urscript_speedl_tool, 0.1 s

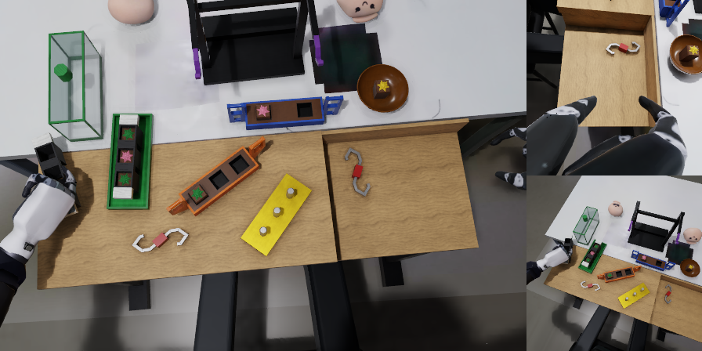R 403 844 228, -60 80 3, -9 -11 99, 45, tips -3 90 170, -5 153 186, -15 93 120, -33 96 122, -55 97 120. L -399 943 223, -37 49 79, 87 -11 47, 35, tips -1 107 159, -1 165 168, 8 104 106, 27 105 107, 46 109 109. Camera 1014, 0 97 23, 100 0 0

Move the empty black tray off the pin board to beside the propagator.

speedl(in_tool([0.000, 0.000, 0.000, 0.00, 0.00, 0.00]), a=5) # right
rq_move(104) # right
set_thumb([0.000, 0.000, 0.000]) # right
set_index([0.000, 0.000, 0.000]) # right
set_middle([0.000, 0.000, 0.000]) # right
set_ring([0.000, 0.000, 0.000]) # right
set_little([0.000, 0.000, 0.000]) # right
speedl(in_tool([-0.065, -0.003, 0.016, 0.00, -0.03, 0.02]), a=5) # left
rq_move(255) # left
set_thumb([0.000, 0.000, 0.000]) # left
set_index([0.000, 0.000, 0.000]) # left
set_middle([0.000, 0.000, 0.000]) # left
set_ring([0.000, 0.000, 0.000]) # left
set_little([0.000, 0.000, 0.000]) # left
